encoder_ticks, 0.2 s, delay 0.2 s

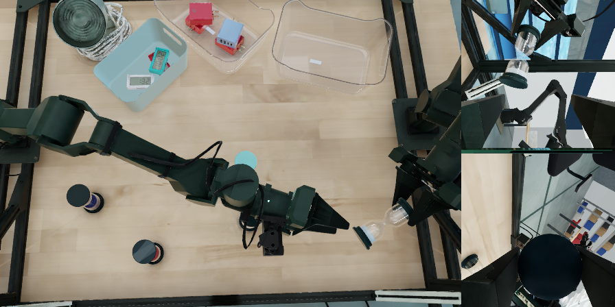R joints 66 35 25 -20 10 -115, -224 -321 190, -70 52 -49, -64 -16 75, 46. L joints -19 141 104 37 1 90, -245 -191 210, -36 -93 1, 0 1 100, 80. Camera -308 -4 909, 27 -2 -96, -4 -100 1
2802,2445,2334,1822,2159,737,46,1831,3653,3237,2470,2057,3073,80

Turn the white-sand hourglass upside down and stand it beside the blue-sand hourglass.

2801,2410,2303,1865,2175,707,0,1831,3653,3237,2470,2057,3073,80
